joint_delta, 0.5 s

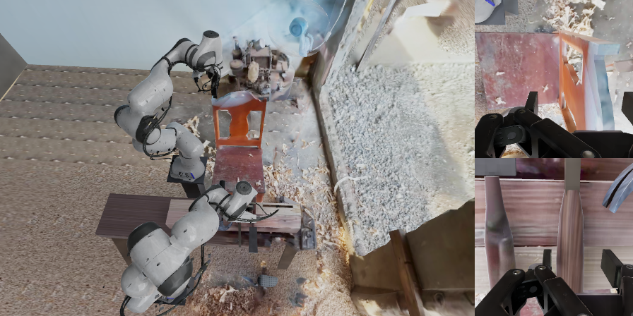R joints -27 9 74 -140 -8 141 -40, 312 28 130, -7 3 -100, -100 -4 6, 58. L joints 50 -46 6 -136 6 91 54, 149 599 440, -2 3 -100, 1 100 3, 88. Camera 333 -379 1391, -3 51 -86, 100 7 0

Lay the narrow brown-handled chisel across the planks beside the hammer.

R568186388506830348306508 L500500500500500500500501
